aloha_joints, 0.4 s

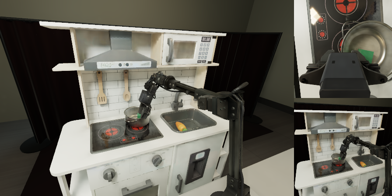R joints 7 14 -13 19 84 -77, 361 92 78, 5 35 -94, 99 -13 1, 30. Camera -104 289 354, 84 -39 -38, -41 -91 3
[0.117, 0.252, -0.232, 0.333, 1.466, -1.345, 0.58]

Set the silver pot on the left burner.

[0.120, 0.259, -0.230, 0.322, 1.466, -1.342, 0.59]
